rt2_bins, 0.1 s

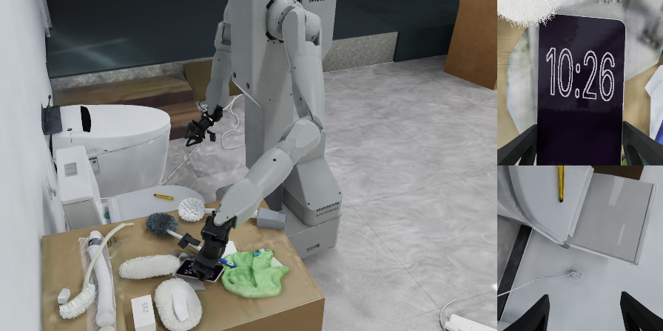R 299 -263 586, 87 39 -30, 20 28 94, 59. L 589 623 663, 16 -19 -97, -75 -67 1, 68. Base. Head 9 58. Camera 978 1649 1814, -39 -73 -56, -88 47 0

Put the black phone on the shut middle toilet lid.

0 128 128 128 128 128 128 86 123 132 129 127 129 129 175 128 128 128 128 128
